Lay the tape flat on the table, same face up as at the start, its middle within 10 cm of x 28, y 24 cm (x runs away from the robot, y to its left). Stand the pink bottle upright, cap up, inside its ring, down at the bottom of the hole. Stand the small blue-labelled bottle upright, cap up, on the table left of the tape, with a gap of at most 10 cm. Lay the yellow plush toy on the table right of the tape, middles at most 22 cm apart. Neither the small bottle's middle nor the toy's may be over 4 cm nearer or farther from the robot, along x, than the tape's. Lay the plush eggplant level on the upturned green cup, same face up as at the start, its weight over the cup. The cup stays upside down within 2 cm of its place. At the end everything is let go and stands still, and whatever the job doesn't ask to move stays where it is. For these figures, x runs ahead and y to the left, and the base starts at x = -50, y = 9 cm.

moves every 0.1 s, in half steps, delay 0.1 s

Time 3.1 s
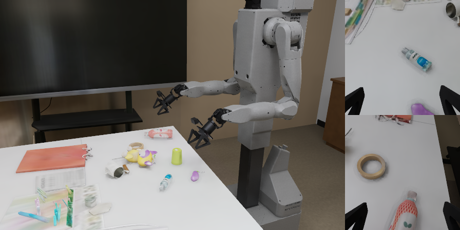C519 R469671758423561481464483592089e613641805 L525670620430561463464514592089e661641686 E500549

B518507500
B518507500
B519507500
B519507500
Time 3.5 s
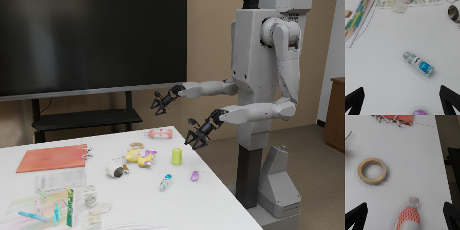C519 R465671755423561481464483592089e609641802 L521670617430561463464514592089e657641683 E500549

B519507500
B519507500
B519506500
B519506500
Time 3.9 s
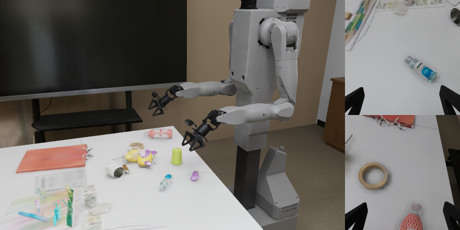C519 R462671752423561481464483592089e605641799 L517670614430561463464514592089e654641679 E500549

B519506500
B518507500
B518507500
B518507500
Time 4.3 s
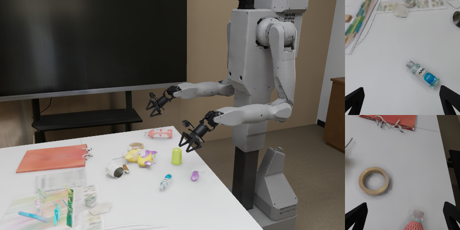C519 R458671749423561481464483592089e601641796 L513670611430561463464514592089e650641676 E500549

B519507500
B519507500
B519507500
B519506500
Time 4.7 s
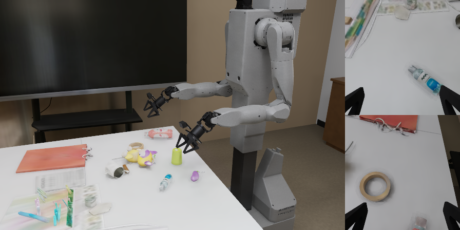C519 R454671746423561481464483592089e598641793 L509670608430561463464514592089e646641673 E500549

B519506500
B519506500
B518507500
B518507500
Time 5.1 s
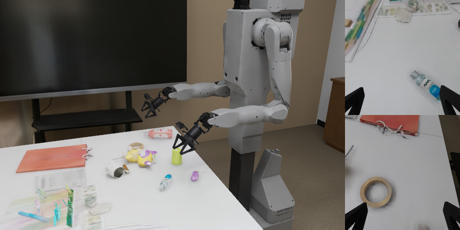C519 R450671742423561481464483592089e594641790 L505670604430561463464514592089e642641670 E500549

B518507500
B519507500
B519507500
B519507500
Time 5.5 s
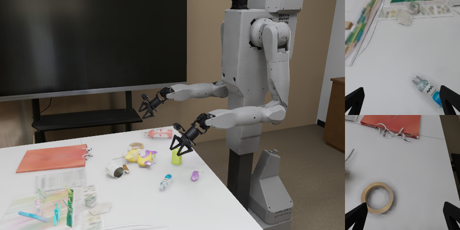C519 R446671739423561481464483592089e590641786 L501670601430561463464514592089e638641667 E500549

B519506500
B519506500
B519506500
B519507500
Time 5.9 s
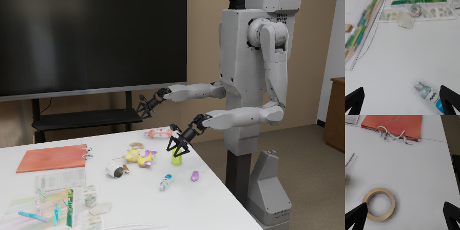C519 R442671736423561481464483592089e586641783 L497670598430561463464514592089e634641664 E500549

B518507500
B518507500
B518507500
B519507500
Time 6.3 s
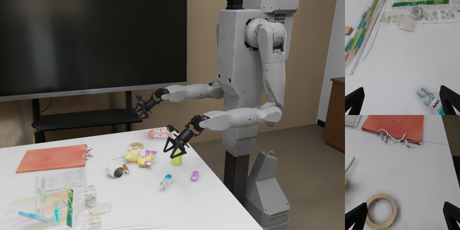C519 R438671733423561481464483592089e582641780 L494670595430561463464514592089e630641660 E500549

B519506500
B519506500
B519506500
B519507500
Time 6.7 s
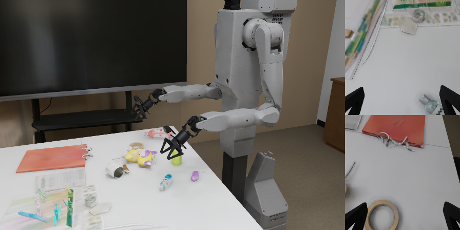C519 R434671730423561481464483592089e578641777 L490670592430561463464514592089e626641657 E500549

B518507500
B518507500
B518507500
B519507500
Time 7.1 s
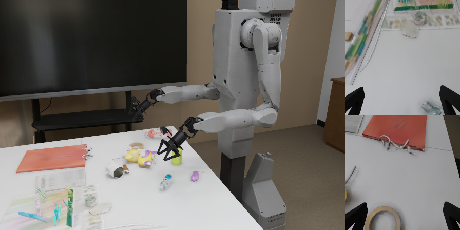C519 R430671727423561481464483592089e574641774 L486670589430561463464514592089e622641654 E500549

B519507500
B519507500
B519506500
B519506500
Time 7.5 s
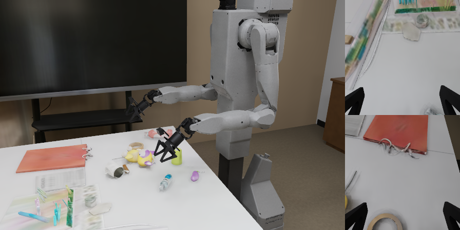C519 R427671723423561481464483592089e570641770 L482670585430561463464514592089e619641651 E500549

B519506500
B519507500
B518507500
B518507500
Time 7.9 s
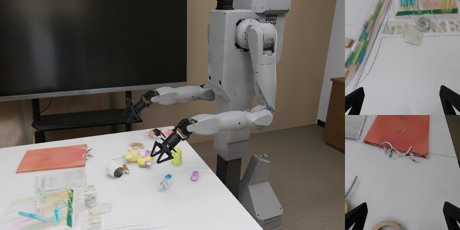C519 R423671720423561481464483592089e567641767 L478670582430561463464514592089e615641648 E500549

B518507500
B519507500
B519507500
B519506500
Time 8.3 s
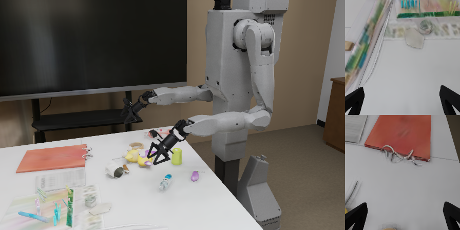C519 R419671717423561481464483592089e563641764 L474670579430561463464514592089e611641644 E500549

B519506500
B518506500
B518507500
B514505500
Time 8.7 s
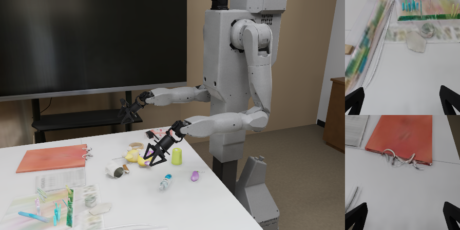C519 R415671714423561481464483592089e559641761 L470670576430561463464514592089e607641641 E500549

B509504500
B505503500
hold
hold
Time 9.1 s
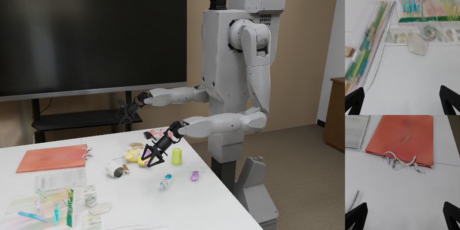C519 R413671712423561481464483592089e557641759 L468670574430561463464514592089e605641640 E500549

hold
hold
R506506490501496498500 L503510508500506500483
R513512479500492496500 L507518514501512498483
R519520469499480491500 L514526514502526496492
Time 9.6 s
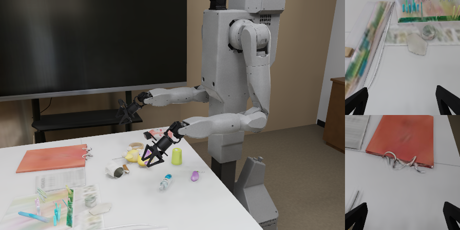C519 R413671711424561480463484591089e556641760 L468671575429561465465513593076e606641638 E500549

R527526461501470487500 L516528513502536496500
R529532462505462483500 L523532507500546496500
R533538457508456480500 L525534508500554494500
R524536458510452480500 L524536510501560492500
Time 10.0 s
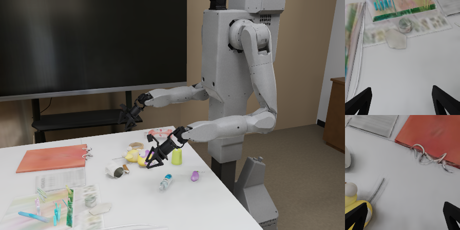C519 R421678700438570463440489579089e552639768 L470677581424563487493511599071e613638625 E500549

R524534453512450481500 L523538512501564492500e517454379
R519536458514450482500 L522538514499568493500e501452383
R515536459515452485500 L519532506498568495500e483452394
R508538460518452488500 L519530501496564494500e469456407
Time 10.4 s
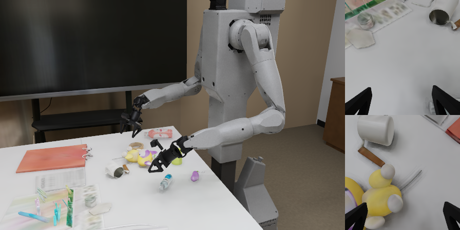C519 R431687687468580450414497551089e535634778 L475685588429566523536507593071e617631606 E500549

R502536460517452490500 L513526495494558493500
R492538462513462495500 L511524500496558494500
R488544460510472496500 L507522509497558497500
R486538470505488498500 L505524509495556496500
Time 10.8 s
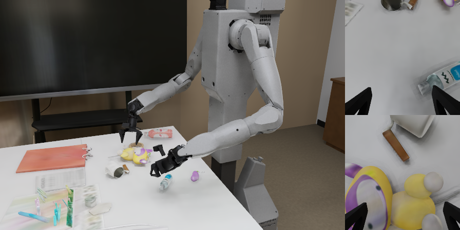C519 R434697680490587453402500522089e519629777 L481693592449570551574505567071e608624592 E500549

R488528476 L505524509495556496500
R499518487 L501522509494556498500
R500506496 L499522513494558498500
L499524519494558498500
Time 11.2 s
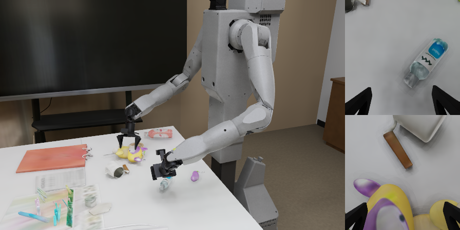C519 R433702674492588453402501519089e515629771 L485700596478573565596502530071e594621589 E500549

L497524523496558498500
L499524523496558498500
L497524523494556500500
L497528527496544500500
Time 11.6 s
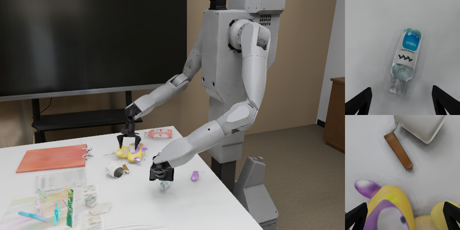C519 R433702674492588453402501518089e515629771 L489707600509575566599500486071e579620591 E500549

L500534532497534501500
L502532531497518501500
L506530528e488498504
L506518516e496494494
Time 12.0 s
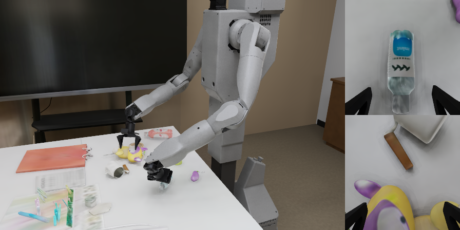C519 R433702674492588453402501518089e515629771 L489713607522577560594500465071e570620596 E500549

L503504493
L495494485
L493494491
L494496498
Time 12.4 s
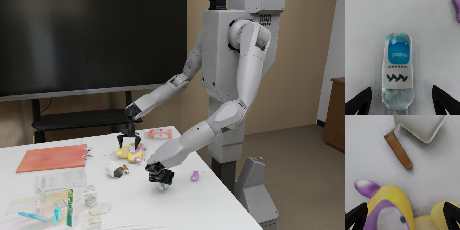C519 R433702674492588453402501519089e515629771 L491716608523577560594500465071e570620595 E500549

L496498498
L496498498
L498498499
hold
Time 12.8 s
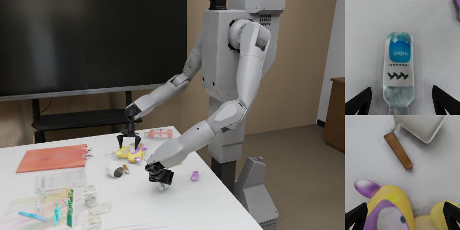C519 R433702674492588453402501519089e515629771 L490716608523577560594500465071e570620595 E500549

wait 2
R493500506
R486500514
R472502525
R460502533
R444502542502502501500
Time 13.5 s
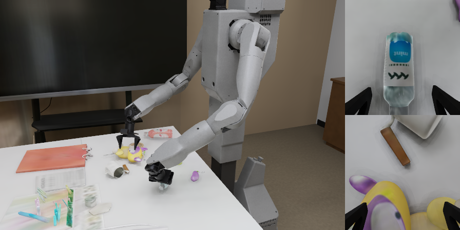C519 R431703677493588453402501518089e514628771 L490716608522577560594500465071e570620595 E500549

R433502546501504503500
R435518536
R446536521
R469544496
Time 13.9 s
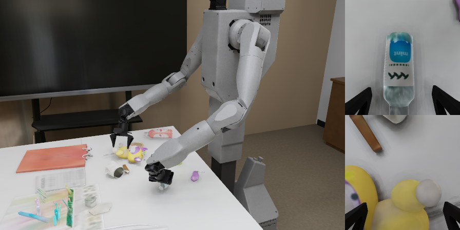C519 R418706687490588454402499520089e509625770 L490716608522577560594500465071e570620595 E500549

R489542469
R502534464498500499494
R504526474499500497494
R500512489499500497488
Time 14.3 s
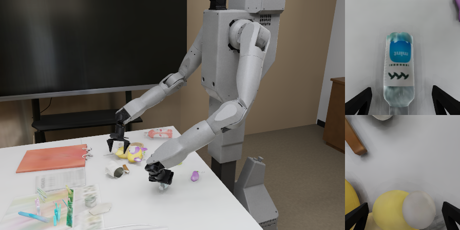C519 R415713682490588453402500521085e506625762 L490716608522577560594500465071e570620595 E500549

R497506501500500500488
R496496500499500502488
R496496500500500500488
R497500501500500500488
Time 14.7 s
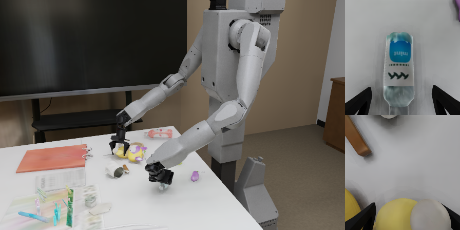C519 R417716681492588453402501520066e506625760 L490716608522577560594500465071e570620595 E500549

R497500501500500500488
R498498499500500500488
R500498500500500500488
R500500500500500500488
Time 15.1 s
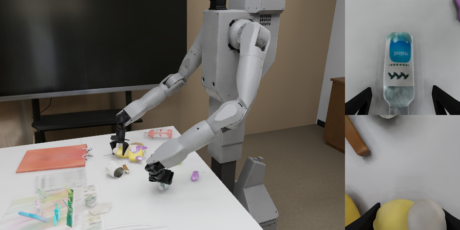C519 R416716681492588453402501520057e506625760 L490716608522577560594500465071e570620595 E500549

R500500500500500500488
R500500500500500500494
R500488500500500500494
R500476500500500500494
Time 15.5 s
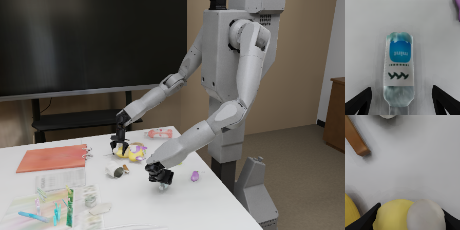C519 R416716681491588453402501520056e506625760 L490716608522577560594500465071e570620595 E500549

R506460500500500500504
R518448499
R549448492500496500500
R584462491
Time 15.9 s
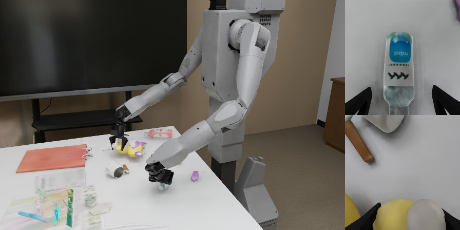C519 R416705680490588453402499520056e507625766 L490716608522577560594500465071e570620595 E500549

R613482488499494497500
R629498486499492497500
R627520486501492498500
R619532484501492498500
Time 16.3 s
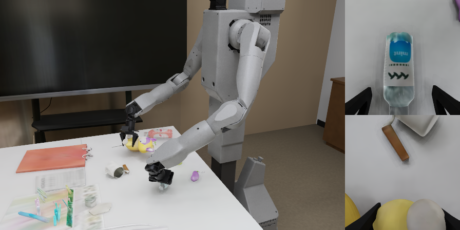C519 R435700679491588453401499516056e517628776 L490716608522577560594500465071e570620595 E500549

R578552489
R541562495
R514554497
R503534497
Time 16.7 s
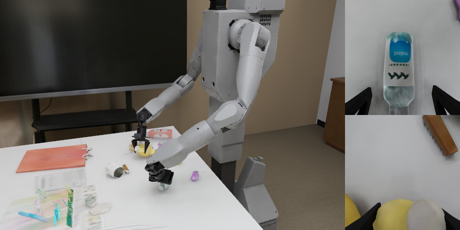C519 R451712677495589454401501513056e526631777 L490716608522577560594500465071e570620595 E500549

R500514496
R500504496
R497498497499500502533
R499498497499500502533
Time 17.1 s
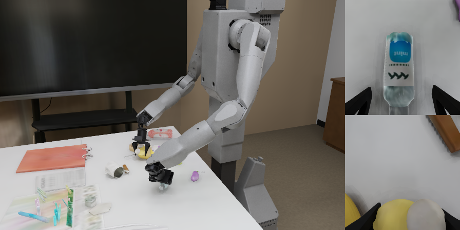C519 R451714677495589454401501513062e526632776 L490716608522577560594500465071e570620595 E500549

R501498498500500500521
hold
hold
hold
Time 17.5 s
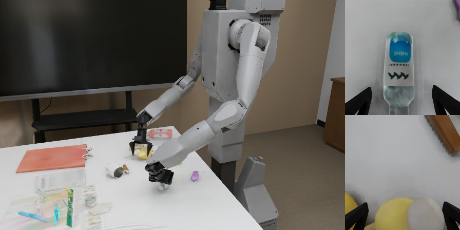C519 R451714677494588454401501513087e526632776 L490716608522577560594500465071e570620595 E500549

R501486507 L499506508
R502472516 L496514514
R502442531 L501526524
R502424553500498500500 L505536535
R482440590509484499500 L508532534
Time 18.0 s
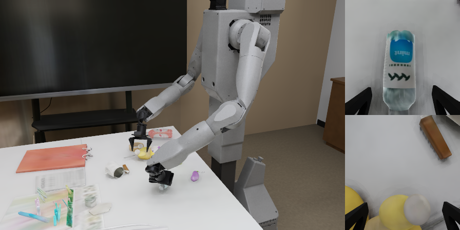C519 R450705678493588452401499512087e525630781 L490718609522577560594500467071e569621597 E500549

R458462617516470498500 L507524525
R424484635521464502460 L505514513501500498460
R405490636521462507460 L504506506501500498460
R401508630520464508470 L501502503500500500460e499494493
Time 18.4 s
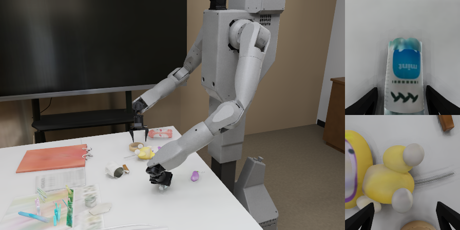C519 R446700699506592461401502490062e516621794 L491722613522577561594499467049e568622599 E500549

R410524619518464508490 L502502501500502500460e498494490
R434548587516472504500 L500500500499502502460
R455560551510480502500 L501500498500500500461
R486558514504490500500 L504502502
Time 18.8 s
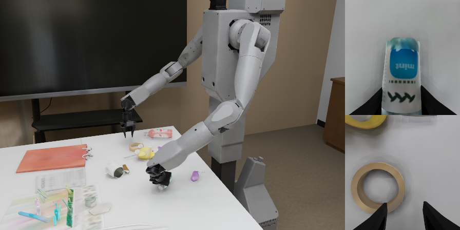C519 R427705721507596474405498468042e505613796 L491722614522577560594499466040e568621599 E500549

R502546490 L503504503
R505522489
R505510493
hold
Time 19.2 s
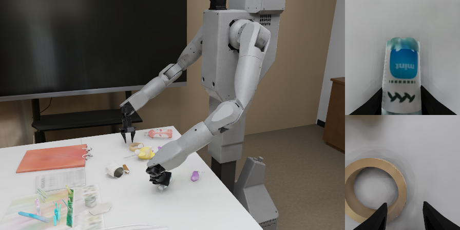C519 R428713720510596475406500465042e504615790 L491722614522576561594499467040e568621599 E500549

hold
R500502504
R500502504
R500500504
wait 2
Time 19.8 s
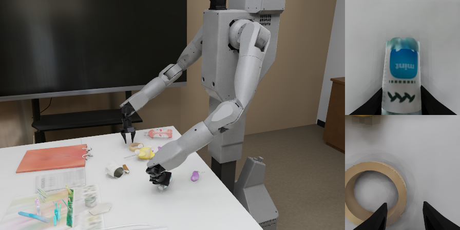C519 R428713720510596475406500465042e504615790 L491722614522576561594499466040e568621599 E500549

hold
hold
L500490500
L500480500
L500472500494500504490
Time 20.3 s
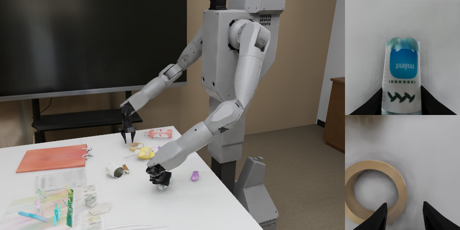C519 R428713720510596475406500465042e504615790 L491721614522576561594500466040e569621598 E500549

L501468498487500505490
L503472497475502509490
L502478496464502513490
L502478501456502517490
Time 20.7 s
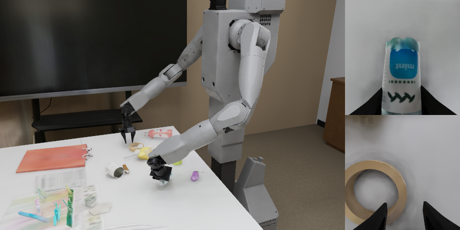C519 R428713720510596475406500465042e504615790 L490717614518585549594499466040e576620592 E500549

L507480505454504518490
L506480507453504519490
L503478508453502519490
L502476510453502519490
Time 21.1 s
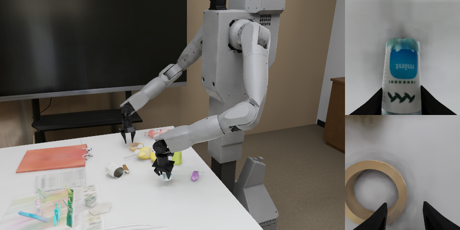C519 R428713720510596475406500465042e504615790 L491714613507598516594499465040e585618587 E500549

L500476511453502519490
L500476511453502519490
L500476511454502518490
L499476513455502520490
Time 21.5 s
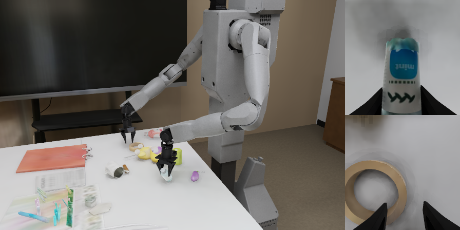C519 R428713720510596475406500465042e504615790 L491710614493598480593499464040e589619586 E500549

L496474514455502520490
L494474519455504520490
L492476518454504522490
L491476518457502521490
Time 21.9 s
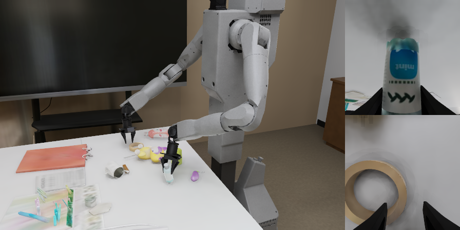C519 R428713720510596475406500465042e504615790 L494708615480583448592498462040e588621589 E500549

L492480518462500519490
L488502512477500514490
L488522508490500509490
L492528503
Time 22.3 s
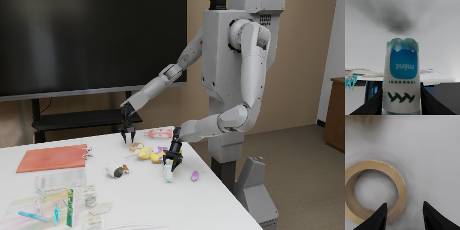C519 R428713720510596475406500465042e504615790 L494707618471566431592499461040e585624594 E500549

L497526503
L498514504
L500504504
L498498506
